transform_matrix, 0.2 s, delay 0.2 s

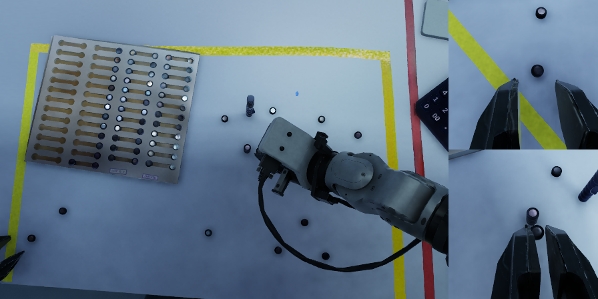R 277 -38 39, 32 66 -68, 90 -44 -1, 10. L 128 323 28, 55 -48 -68, -65 -76 1, 25. Camera 155 -1 689, 19 3 -98, 3 -100 -3
right matrix: 0.307 0.897 0.318 0.277 0.612 -0.442 0.656 -0.038 0.729 -0.006 -0.685 0.039; gripper: 0.010
left matrix: 0.519 -0.654 0.550 0.128 -0.443 -0.756 -0.482 0.323 0.731 0.007 -0.682 0.028; gripper: 0.025

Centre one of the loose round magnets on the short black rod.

right matrix: 0.307 0.897 0.318 0.277 0.613 -0.442 0.655 -0.037 0.728 -0.006 -0.685 0.039; gripper: 0.000
left matrix: 0.517 -0.655 0.551 0.128 -0.442 -0.756 -0.482 0.323 0.732 0.006 -0.681 0.028
